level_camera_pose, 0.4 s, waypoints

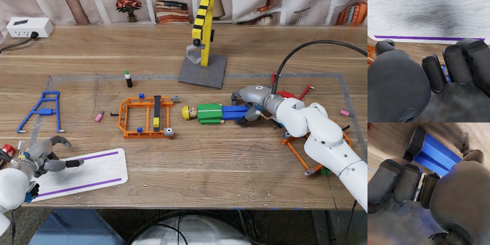R 175 868 558, -24 97 -1, 5 0 -100, 57, tips -40 -137 230, -36 -201 231, -10 -145 132, 11 -149 125, 27 -153 115. L -320 825 385, 51 84 18, -65 24 72, 70, tips -38 126 238, -37 207 238, -4 146 139, 19 148 135, 33 153 123. Camera 879, 0 86 52, 100 0 0
R544717390476597499505500400057t500500500i500500500m500500500r500500500l500500500 L420706346551584518435524572070t500500500i500500500m500500500r500500500l500500500

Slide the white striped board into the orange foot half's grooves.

R546708390476597500505501400059 L417711344551584518435524572073
